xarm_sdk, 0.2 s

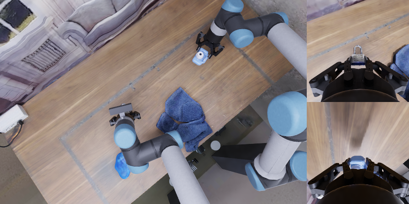R 635 -321 108, -8 33 -94, -97 -25 0, 53. L 637 173 117, 38 -18 -91, -42 -91 0, 40. Camera 433 177 1176, 15 -13 -98, -64 -77 0
right.set_servo_cartesian([635.5, -320.8, 108.4, -179.9, 20.1, -75.6])
right.set_gripper_position(528)
left.set_servo_cartesian([637.2, 172.8, 116.7, -179.9, -25.1, -25.1])
left.set_gripper_position(401)

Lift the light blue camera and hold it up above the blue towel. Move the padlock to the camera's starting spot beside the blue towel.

right.set_servo_cartesian([659.9, -359.5, 130.8, -179.9, 20.1, -68.1])
right.set_gripper_position(128)
left.set_servo_cartesian([620.9, 58.8, 120.8, -179.8, -24.7, -40.0])
left.set_gripper_position(1)
